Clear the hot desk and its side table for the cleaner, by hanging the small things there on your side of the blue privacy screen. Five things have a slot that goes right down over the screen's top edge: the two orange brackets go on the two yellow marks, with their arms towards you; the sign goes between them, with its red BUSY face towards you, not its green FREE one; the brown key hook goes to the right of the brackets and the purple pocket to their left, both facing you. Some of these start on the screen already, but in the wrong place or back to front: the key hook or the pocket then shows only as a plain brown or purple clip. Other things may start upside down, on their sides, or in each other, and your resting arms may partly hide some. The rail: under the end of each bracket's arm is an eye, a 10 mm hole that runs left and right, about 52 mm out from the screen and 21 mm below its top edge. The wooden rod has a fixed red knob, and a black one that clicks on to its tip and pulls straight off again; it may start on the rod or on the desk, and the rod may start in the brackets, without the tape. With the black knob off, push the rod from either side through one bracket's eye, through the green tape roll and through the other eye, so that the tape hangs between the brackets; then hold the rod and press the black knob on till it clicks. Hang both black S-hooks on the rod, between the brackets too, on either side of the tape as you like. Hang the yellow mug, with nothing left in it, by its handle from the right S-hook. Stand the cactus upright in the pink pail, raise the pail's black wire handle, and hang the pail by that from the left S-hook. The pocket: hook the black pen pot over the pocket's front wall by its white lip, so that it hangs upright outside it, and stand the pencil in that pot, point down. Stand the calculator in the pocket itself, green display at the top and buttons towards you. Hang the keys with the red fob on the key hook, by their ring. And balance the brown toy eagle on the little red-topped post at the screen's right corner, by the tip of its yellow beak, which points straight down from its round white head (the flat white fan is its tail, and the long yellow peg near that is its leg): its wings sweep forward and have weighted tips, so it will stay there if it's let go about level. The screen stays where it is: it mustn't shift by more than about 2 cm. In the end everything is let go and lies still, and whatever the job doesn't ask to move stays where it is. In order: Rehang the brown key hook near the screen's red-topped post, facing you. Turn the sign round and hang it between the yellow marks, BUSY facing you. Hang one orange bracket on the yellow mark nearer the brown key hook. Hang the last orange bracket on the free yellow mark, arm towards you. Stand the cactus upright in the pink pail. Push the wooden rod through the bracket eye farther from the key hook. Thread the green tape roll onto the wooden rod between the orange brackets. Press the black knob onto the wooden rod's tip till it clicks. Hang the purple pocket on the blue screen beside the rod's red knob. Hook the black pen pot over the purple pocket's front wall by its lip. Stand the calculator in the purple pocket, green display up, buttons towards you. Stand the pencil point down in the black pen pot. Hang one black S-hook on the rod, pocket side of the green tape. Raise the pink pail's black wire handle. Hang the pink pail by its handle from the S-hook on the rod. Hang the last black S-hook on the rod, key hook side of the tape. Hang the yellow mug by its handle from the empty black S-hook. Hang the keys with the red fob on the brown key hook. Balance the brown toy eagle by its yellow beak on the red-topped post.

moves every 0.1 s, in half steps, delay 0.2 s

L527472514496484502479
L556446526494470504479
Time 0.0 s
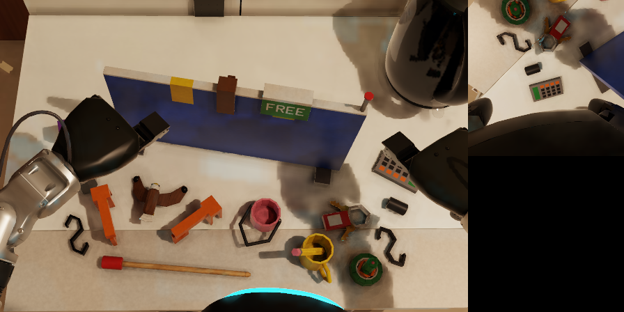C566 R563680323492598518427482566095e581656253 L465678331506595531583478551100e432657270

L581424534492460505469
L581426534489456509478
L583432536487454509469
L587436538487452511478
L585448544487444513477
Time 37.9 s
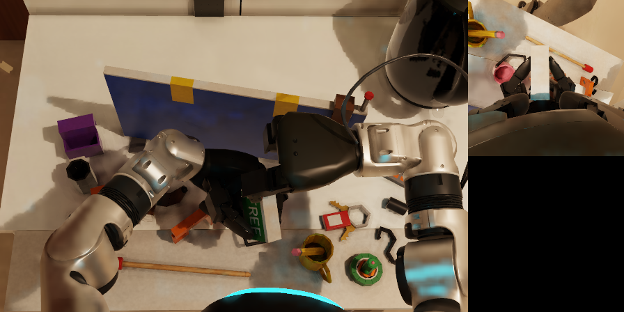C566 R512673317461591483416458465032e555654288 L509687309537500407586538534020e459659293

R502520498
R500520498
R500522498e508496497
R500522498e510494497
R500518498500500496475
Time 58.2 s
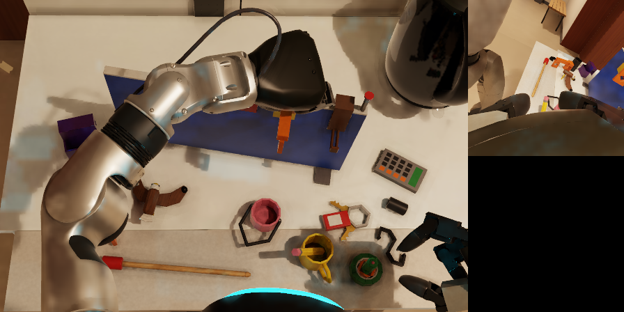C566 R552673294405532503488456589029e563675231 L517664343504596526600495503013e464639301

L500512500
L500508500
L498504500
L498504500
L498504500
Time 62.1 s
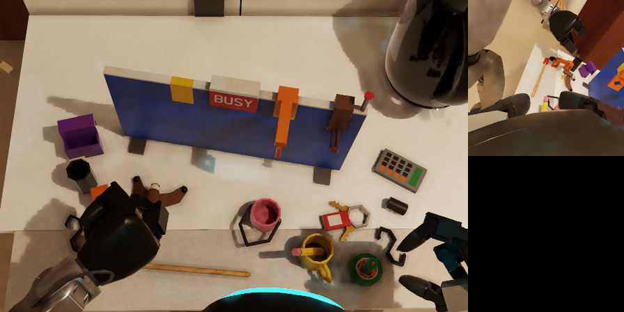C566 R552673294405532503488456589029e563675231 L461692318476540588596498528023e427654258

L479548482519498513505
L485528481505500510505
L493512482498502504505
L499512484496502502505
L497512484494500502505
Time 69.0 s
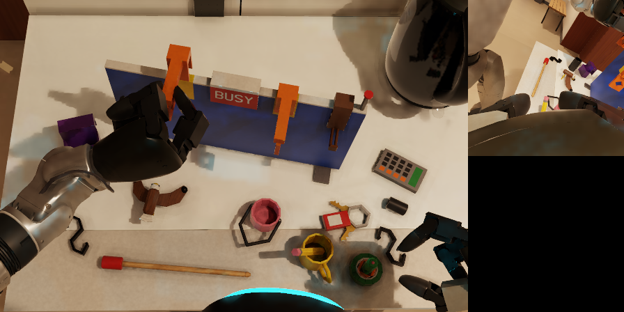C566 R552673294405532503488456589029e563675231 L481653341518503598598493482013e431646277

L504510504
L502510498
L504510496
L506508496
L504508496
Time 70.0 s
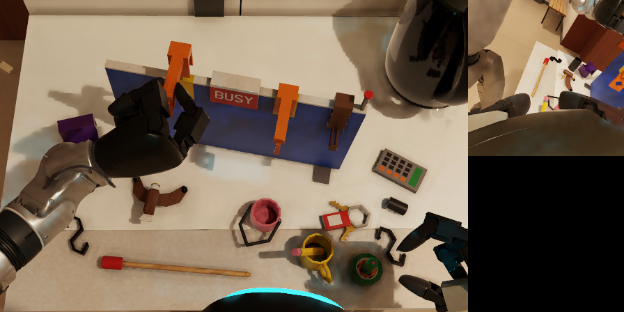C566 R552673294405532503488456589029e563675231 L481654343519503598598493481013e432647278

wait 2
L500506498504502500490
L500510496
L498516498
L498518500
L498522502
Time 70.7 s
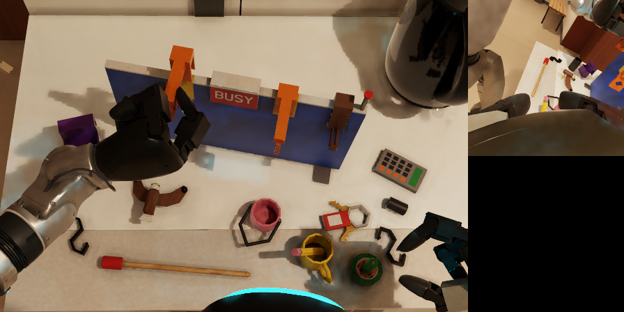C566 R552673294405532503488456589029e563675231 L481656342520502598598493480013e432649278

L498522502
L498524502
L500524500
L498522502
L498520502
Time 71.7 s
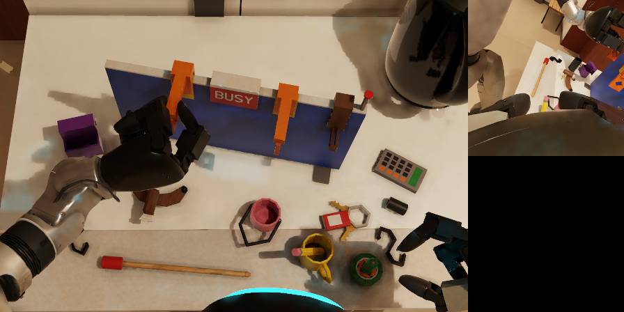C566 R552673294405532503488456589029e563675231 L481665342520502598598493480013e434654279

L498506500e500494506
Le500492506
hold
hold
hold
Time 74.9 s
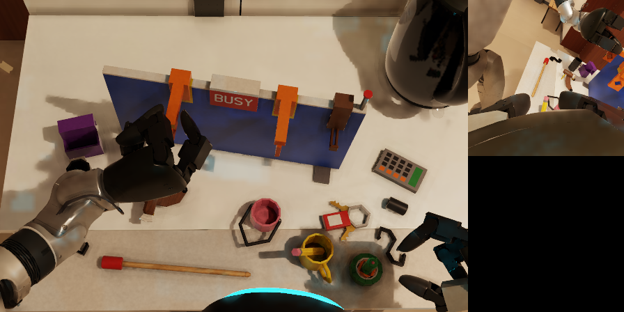C566 R552674294405532503488456589029e563675231 L481666340518501598598494482021e433653277

R527612536459520457500 L499476460483502485505
R518610533459520457500 L500482468468502476505
R512604525459520459500 L496488474458500469505
R499584516467518466500 L496492474447500462505
R493566511474514472500 L494496470443500460505
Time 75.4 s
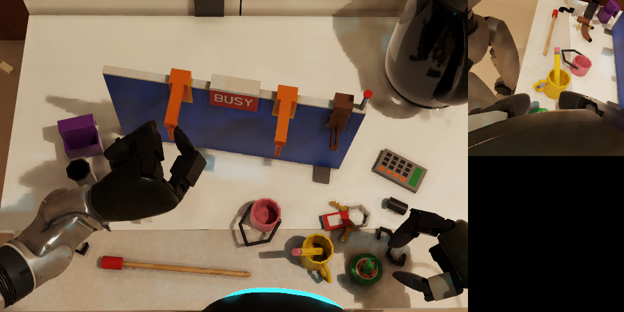C566 R556693300417556502491484598029e564675234 L479663332519512597597484483021e429647272

R492538505485508481500 L491500467436500455505
R496514504495504488500 L489502465432502451505
R498500504 L489506461428502449506
R498498504 L487508461426502447506
L489512459426502447505
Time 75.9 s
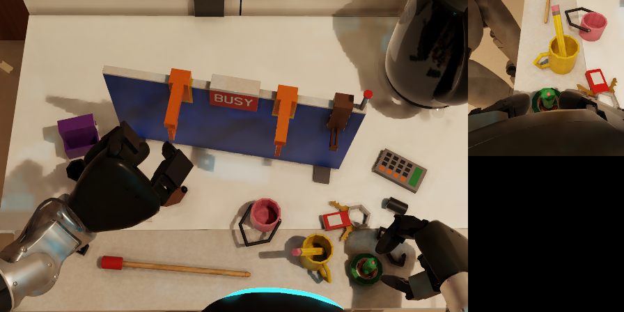C566 R555704301427568498498501600029e562676236 L477663326526548584588452500022e426639267

L485514459426500447505
L485516459426500447505
L481518461428500447505
L479520459426500447505
L477522458426498449505
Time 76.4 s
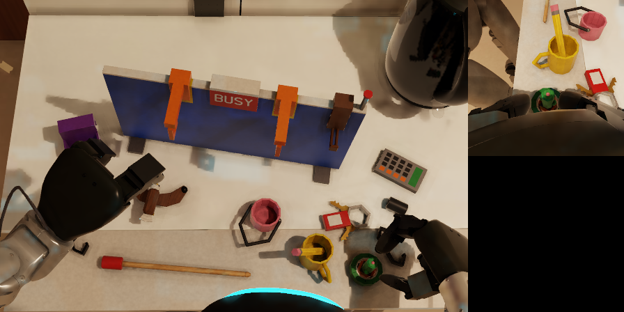C566 R555704301427569498498500600029e562677236 L473666316552572546563431536022e425630263

L477522458424498451505
L475522460426498451505
L477518464432498453505
L480516467437498457505
L482510473445498464505
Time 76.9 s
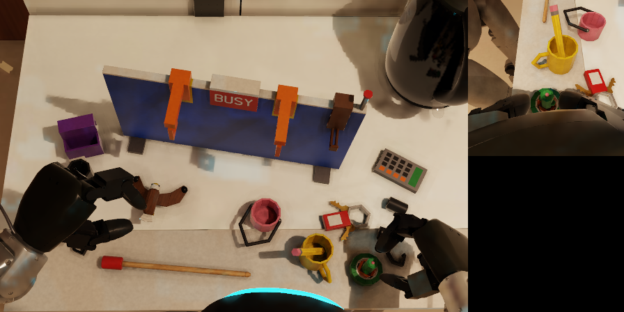C566 R555704301427569499498500600029e562677236 L470671308575565511542441569023e425630262

L482510475452498470505
L487506487470496480505
L490504495485496491505
L494504498494496498505
L494504498
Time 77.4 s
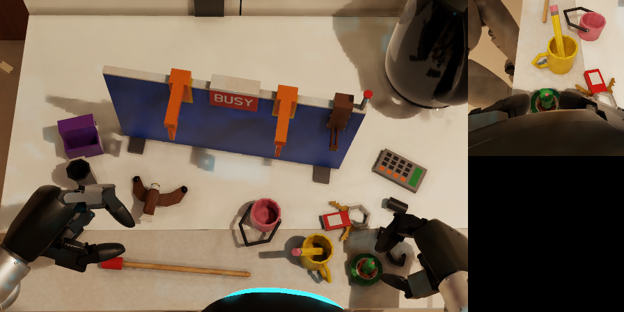C566 R555704301427569499498500600029e562677236 L467672303588547491530459586023e424632261

L494506498
L494506498
L494504498
L496502500
hold
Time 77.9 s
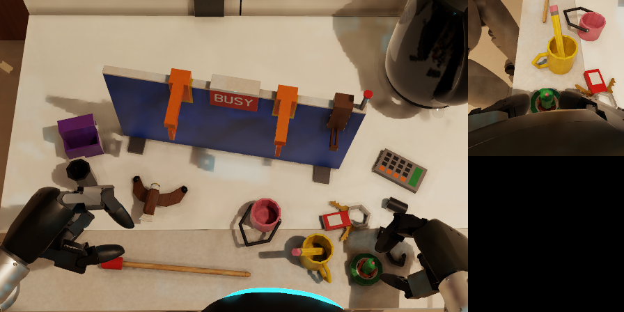C566 R555704301427569499498500600029e562677236 L467673302588547491530460587023e424632261

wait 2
R490514499
R480526497
R478534498
R482534495
R490524495496498500476
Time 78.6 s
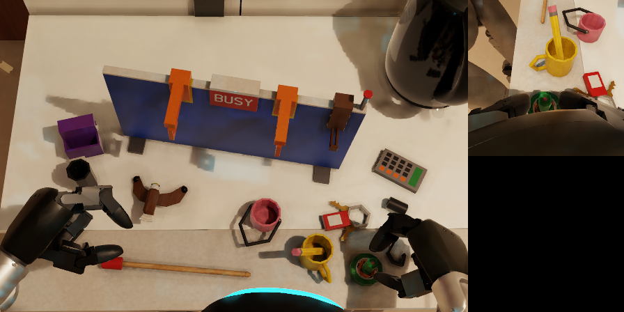C566 R552706302427568500498499600029e561677236 L467673303588547492529461587023e424632261

R496514494496498500476
R500508494498498500484
R500504496
R500504496
R502504496
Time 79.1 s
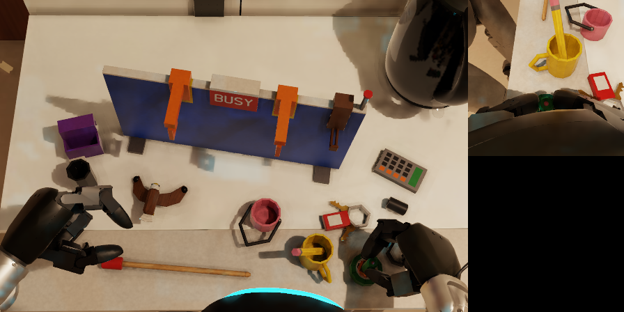C566 R551709302427569499498499600013e560678236 L467673303588547492529461587023e424632261

R506482500
R510462501
R489434519
R462418535
R456436533
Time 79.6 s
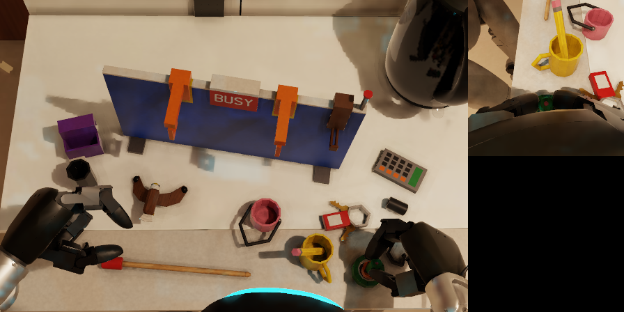C566 R551704302428569497497501600013e560678238 L467673303588547492529461587023e424632261

R463466521
R471486514
R471488516
R471488516
R469488516
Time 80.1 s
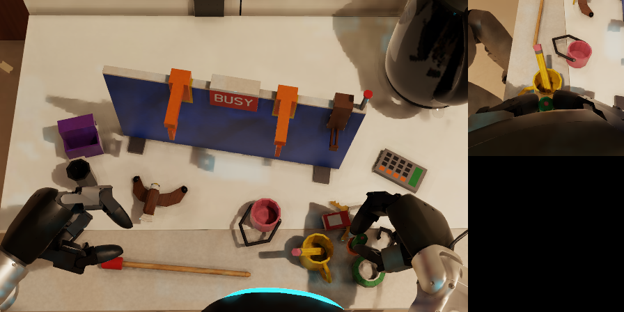C566 R543696308427568497497501600013e559679244 L467673303588547492529461587023e424632261

R467490516
R467490516
R467492516
R467492516
R454494524
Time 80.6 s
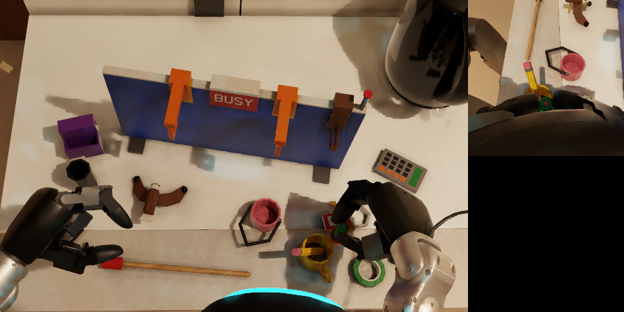C566 R537694311427568497497501600013e556680249 L467673303588547492529461587023e424632261

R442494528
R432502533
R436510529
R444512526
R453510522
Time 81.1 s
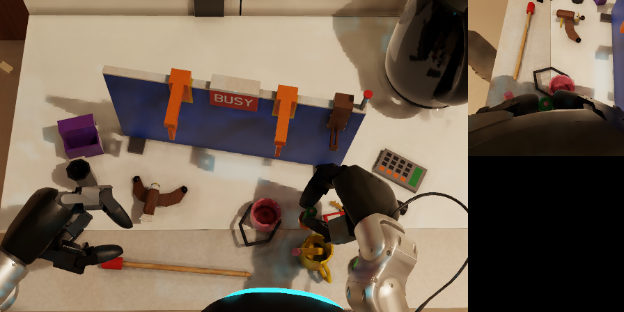C566 R526694316427568497497500600011e551681255 L467673303588547492529461587023e424632261

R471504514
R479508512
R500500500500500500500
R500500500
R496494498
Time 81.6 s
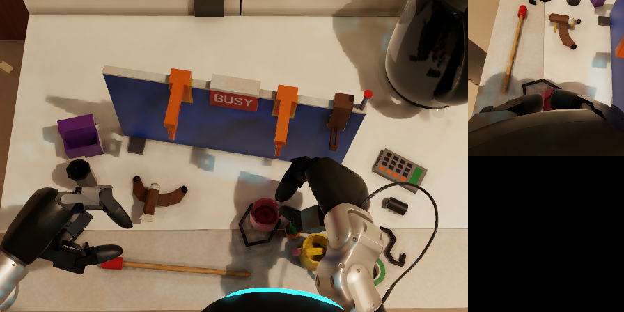C566 R519696319427569497498502600006e546681259 L467673303588547492529461587023e424632261

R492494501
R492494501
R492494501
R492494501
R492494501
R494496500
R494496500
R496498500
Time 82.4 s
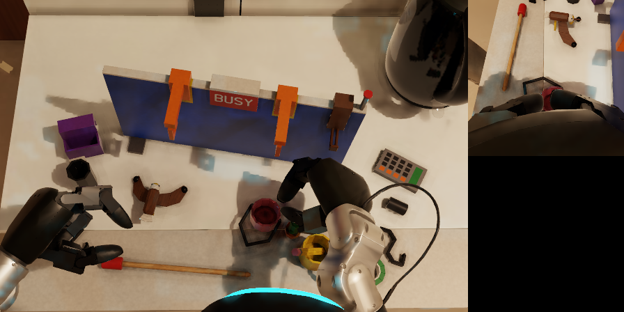C566 R520697319428569497498502600006e547681259 L467673303588547492529461587023e424632261

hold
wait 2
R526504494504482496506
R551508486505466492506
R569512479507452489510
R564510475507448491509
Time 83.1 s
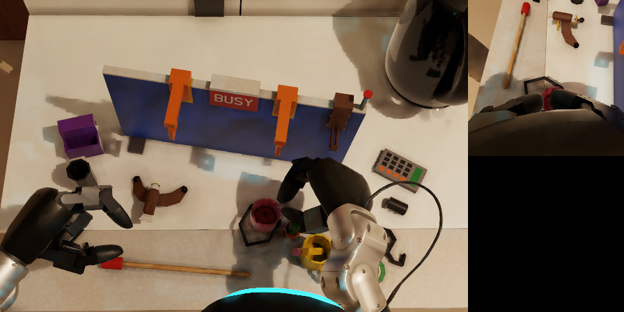C566 R522697319429570494492500600006e549680259 L467673303588547492529461587023e424632261

R552512472507442491515
R548512474509442489514
R524512478509438489514
R509512485511436489511
R487512493509444491509
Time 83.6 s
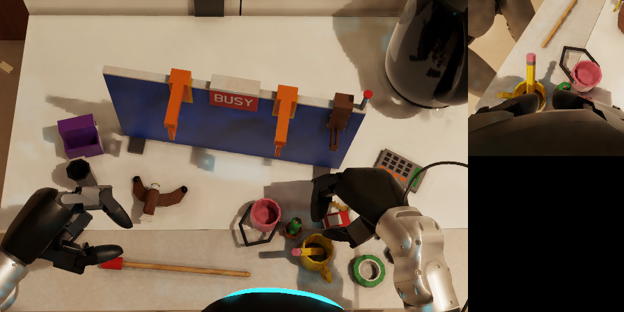C566 R535700313447579469447497585015e564675257 L467673303588547492529461587023e424632261

R480514496507452491507
R478510500504466494506
R484508503504474494505
R486508505504480494505
R486508507504482494505
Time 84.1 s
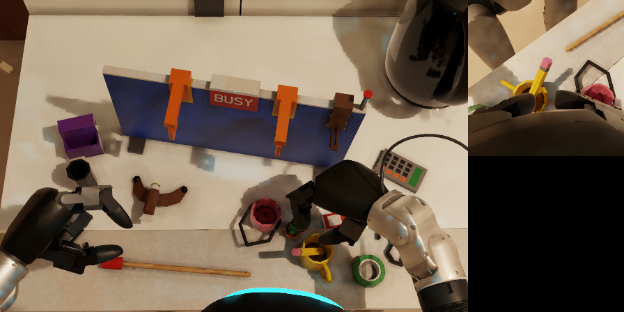C566 R530702312464583458421496561019e566671264 L467673303588547492529461587023e424632261

R485506509504484494505
R485504511504486496505
R495502510502492496505
R505502508500498498505
R509500507500504500505
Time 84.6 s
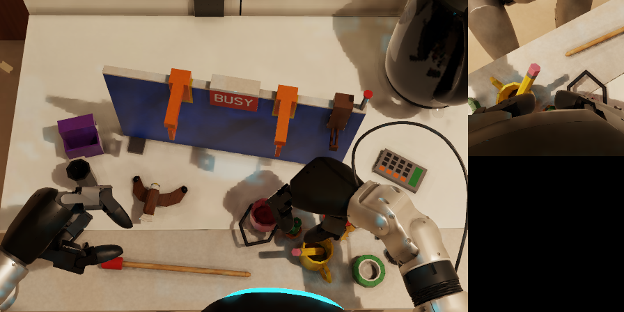C566 R525703313475586455412499547019e563670269 L467673303588547492529461587023e424632261

R507498508500504500505
R507496508502504500505
R507496508500504500505
R507496508500504500505
R506496506500504500505
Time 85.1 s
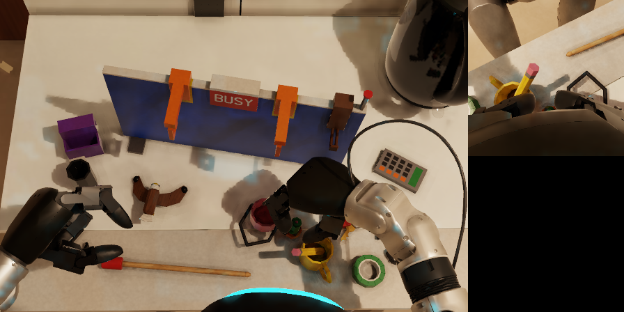C566 R525704313476586455411499546019e563670269 L467673303588547492529461587023e424632261

R502498504500502502505
R500498502500502502505
R500498500500500502505
R498498500500500502505
hold
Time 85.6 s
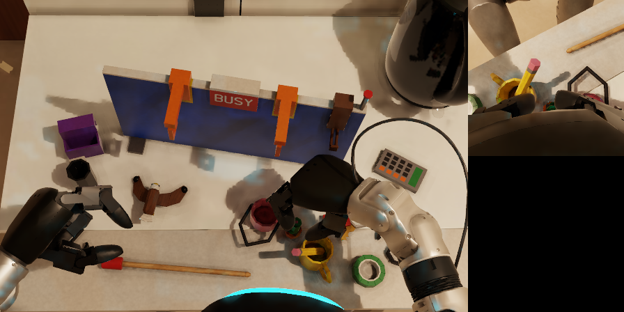C566 R526704314475586456412500548020e563670270 L467673303588547492529461587023e424632261

hold
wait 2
R498514506
R499526514
R501536516
R503536514
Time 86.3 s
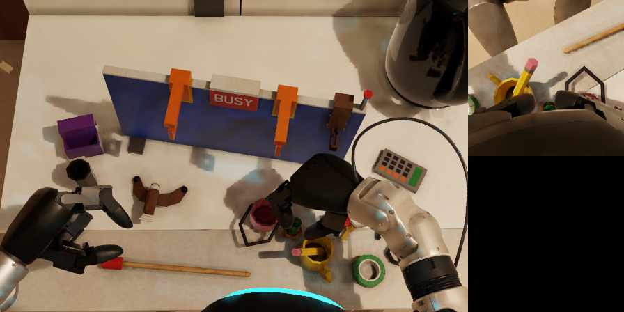C566 R525704315473586456412497548020e562670271 L467673303588547492529461587023e424632261

R502526506500500496484
R502514502500500496484
R502506498500498496490
R502506498
R502506498
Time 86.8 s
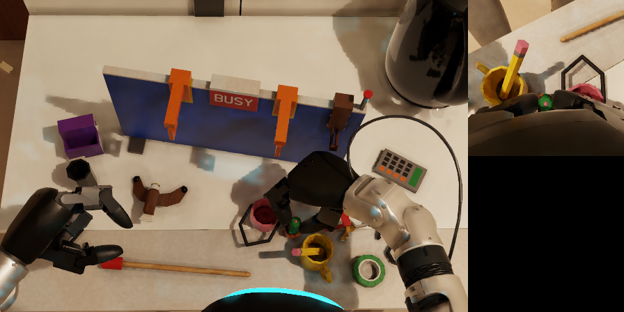C566 R525708317473586456413497549014e560669273 L467673303588547492529461587023e424632261

R502506498
R500498494
R497492490
R495484486
R493480488
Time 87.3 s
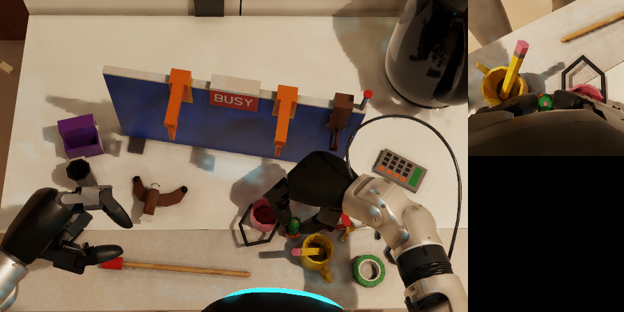C566 R525708317475586456412499548014e560669273 L467673303588547492529461587023e424632261

R491474491
R491474491
R493476488
R493476488
R491474491
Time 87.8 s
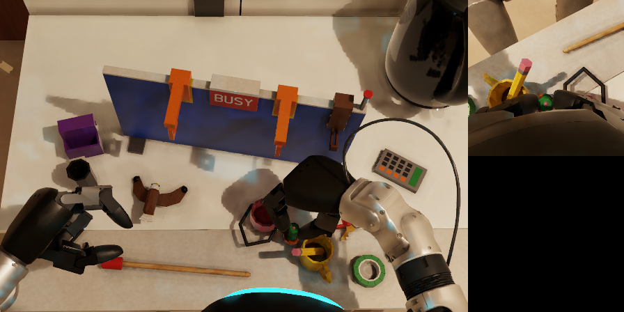C566 R524705313476586455412500547014e562670270 L467673303588547492529461587023e424632261

R493474488
R493474488
R493476488
R493468488500504502490
R495460486500508502490
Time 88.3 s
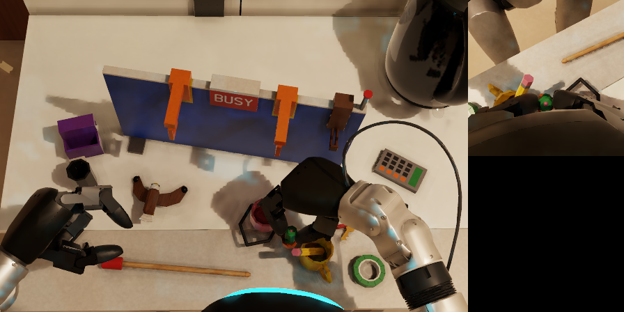C566 R522700311476586456412500547014e563671268 L467673303588547492529461587023e424632261

R495450486500510504490
R495448486500510504490
R495448486500510504490
R497450486500510502490
R497446486500512502490
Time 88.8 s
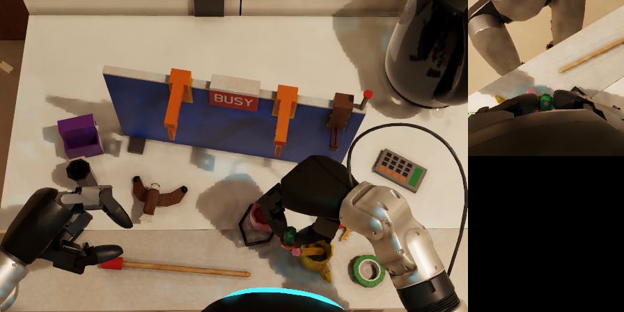C566 R521691308473586457415500552014e564672266 L467673303588547492529461587023e424632261

R497444484498512502490
R495440482498514502490
R495434482500516502490
R493422482502520502490
R493414482504524500490
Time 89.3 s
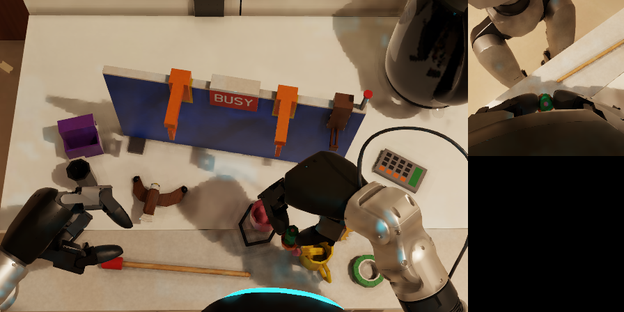C566 R520680305470586458419500559014e564671267 L467673303588547492529461587023e424632261

R487398483504534502490
R483390483504544502490
R482420497506554504490
R483458511507560508490e508394560
R486528533509562507490e508446525
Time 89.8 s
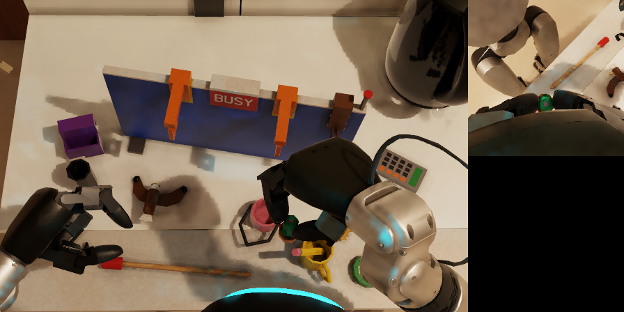C566 R517656302463588472435497576014e561663279 L467673303588547492529461587023e424632261

R488574549511560509490
R488612553509550509490
R498614558514546503490
R506604550514538501490e469598434
R505592542512530499490e465588428
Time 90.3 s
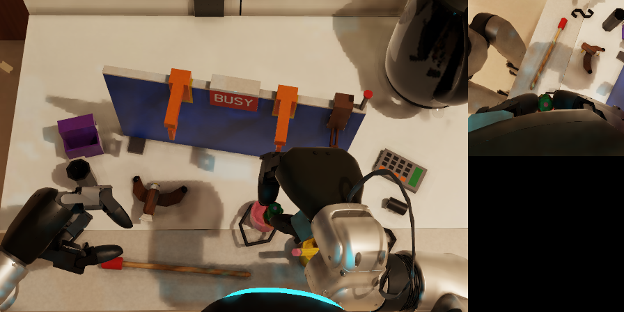C566 R513671310451587493471491595014e558661281 L467673303588547492529461587023e424632261

R507564534510522499490
R506542530510514497490
R503526518506508498490
R503520512504506500490
R503514508e488516479
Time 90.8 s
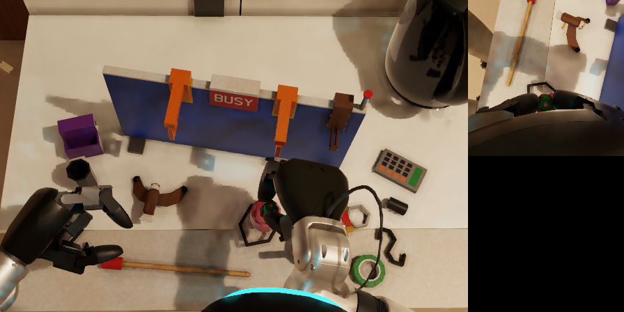C566 R514687316451587505486486598014e553675270 L467673303588547492529461587023e424632261

R502514506e486516479
R504514506502504498490
R505510508504506498490
R502512506504506498490
R502514504
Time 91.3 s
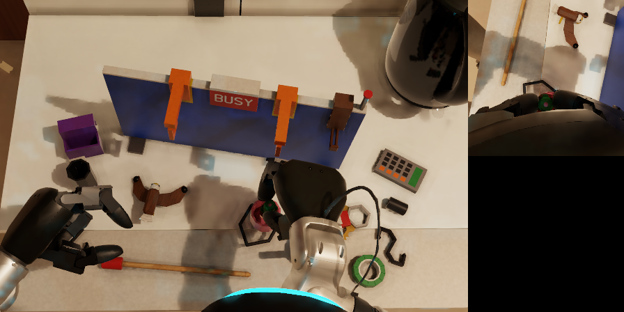C566 R514690317451587507488486598014e551677267 L467673303588547492529461587023e424632261

R502514504
R500516502500504500490
R500514504
R500516502502504500490
R500516502
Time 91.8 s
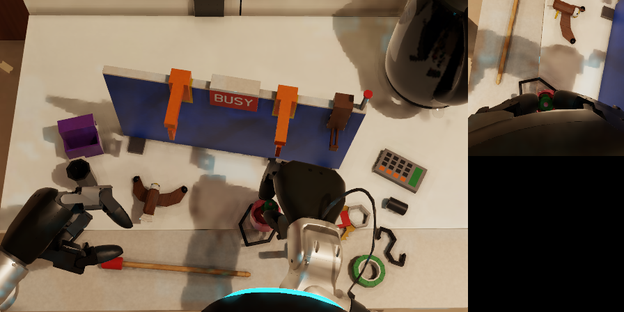C566 R514692318451587509491485598014e550678266 L467673303588547492529461587023e424632261

R498516502502502500490
R498514504502504500490
R500516502
R500516502
R500516502500502500490
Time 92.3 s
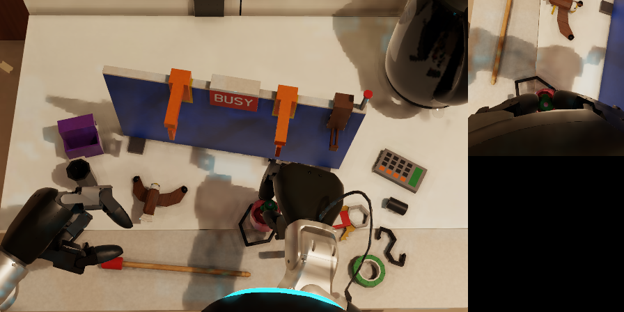C566 R514695319451587511493484598014e548679264 L467673303588547492529461587023e424632261

R498514502
R498516502500504502490
R498516502
R498516500502504500490
R498510500
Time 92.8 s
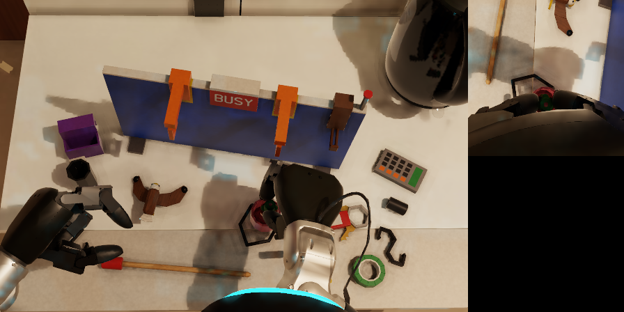C566 R514699320451586512496484599014e547680263 L467673303588547492529461587023e424632261

R498506498
R498502498
R496502496
R496502496
R498502496
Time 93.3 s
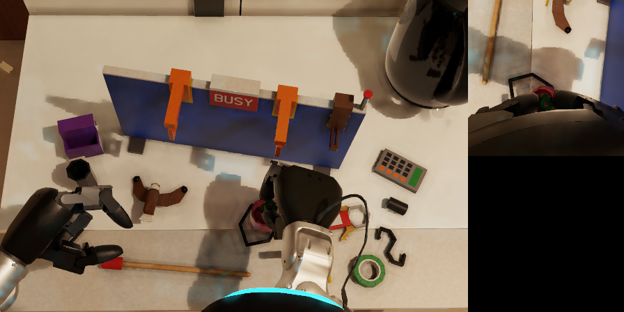C566 R515700320451586514498483598014e546680262 L467673303588547492529461587023e424632261

hold
hold
hold
hold
hold
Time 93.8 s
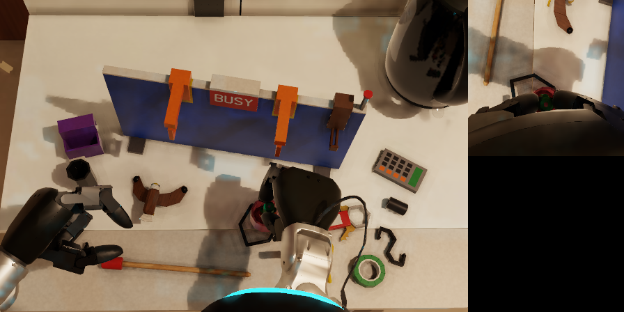C566 R514700320451586513497483599014e546680262 L467673303588547492529461587023e424632261

R498502502498500494490
R498504502495502488490
R500514504489502491490
R502520504486502495490
R502522506484502501490
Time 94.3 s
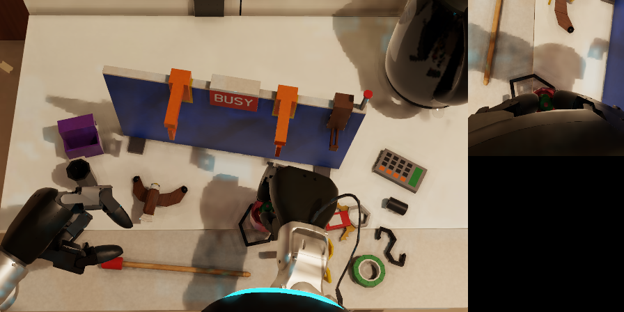C566 R514700320454588512497485599014e546680263 L467673303588547492529461587023e424632261

R500524506484500503490
R500516504488500503490
R500514504490500503490
R500512506490500503490
R498514504490500503490
